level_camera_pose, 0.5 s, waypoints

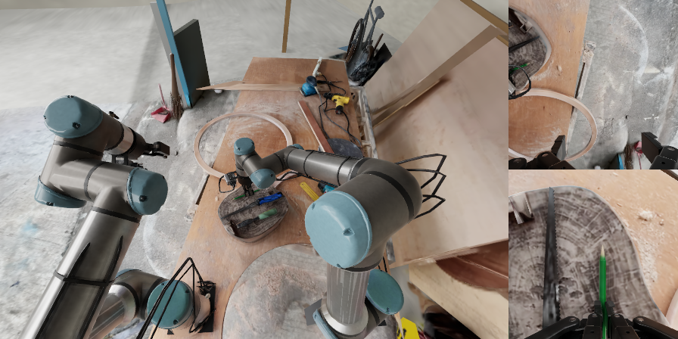R -45 836 533, -1 100 0, -39 0 92, 7. L -333 488 453, -4 87 50, -100 -1 -6, 88. Camera 920, -1 78 63, 100 1 0
R489709383499600500461500592007 L417622363496587550400499494088

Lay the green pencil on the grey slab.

R489711383499600500461500592000
